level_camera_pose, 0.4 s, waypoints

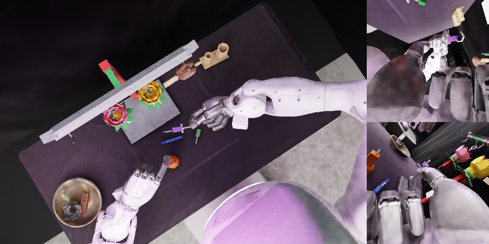R 31 861 55, -74 -5 -67, 15 -98 -9, 11, tips -46 -84 192, -44 -103 192, -27 -77 97, -7 -80 91, 11 -88 81. L -59 825 -65, 39 66 64, 15 -73 66, 34, tips -50 74 194, -49 118 195, -27 77 97, -6 80 92, 12 87 83. Camera 1045, 0 100 8, 100 0 0
R508715264426495433515402491011t500500500i500500500m500500500r500500500l500500500 L485706234539566564515427566034t500500500i500500500m500500500r500500500l500500500

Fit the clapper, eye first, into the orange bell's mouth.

R504715253423472443514405529000 L485706234539566564515427566033i500501500
